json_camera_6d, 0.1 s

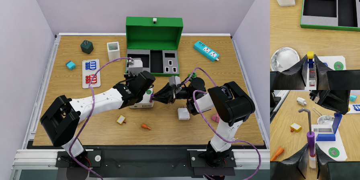R 90 33 936, -100 2 -4, -4 -89 46, 12. L -7 -45 946, -5 -54 84, 100 -5 3, 12. Camera 947, 0 -49 -87
{"right": {"position": [0.090, 0.033, 0.936], "rotation": [0.024, -0.458, -0.889, -0.037, -0.889, 0.457], "gripper": 0.012}, "left": {"position": [-0.007, -0.045, 0.946], "rotation": [-0.024, -0.843, -0.537, 0.998, -0.048, 0.031], "gripper": 0.012}}

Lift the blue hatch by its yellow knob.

{"right": {"position": [0.090, 0.032, 0.932], "rotation": [0.027, -0.461, -0.887, -0.052, -0.887, 0.459], "gripper": 0.000}, "left": {"position": [-0.005, -0.058, 0.962], "rotation": [-0.011, -0.866, -0.499, 1.000, -0.024, 0.019], "gripper": 0.000}}
